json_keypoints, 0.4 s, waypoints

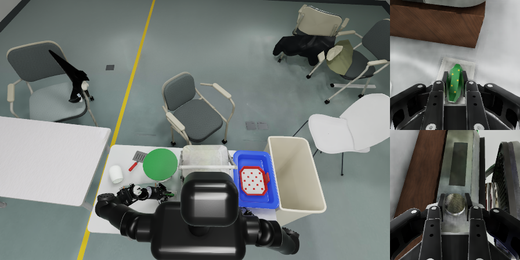R 247 -105 115, 61 76 -22, 21 11 97, 30. L 270 184 24, 19 -69 -70, -96 -26 0, 23. Camera -135 25 1423, 55 2 -84, 7 -100 2
{"right": {"points": [173.5, -196.4, 142.0, 241.6, -108.2, 90.9, 252.3, -102.5, 139.7]}, "left": {"points": [247.8, 265.9, 108.1, 249.6, 178.0, 23.7, 291.0, 189.4, 23.7]}}

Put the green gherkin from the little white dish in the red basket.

{"right": {"points": [173.5, -196.5, 142.0, 244.8, -106.5, 105.6, 249.1, -104.2, 125.0]}, "left": {"points": [244.5, 265.6, 121.7, 248.8, 178.3, 37.3, 285.2, 188.3, 37.2]}}
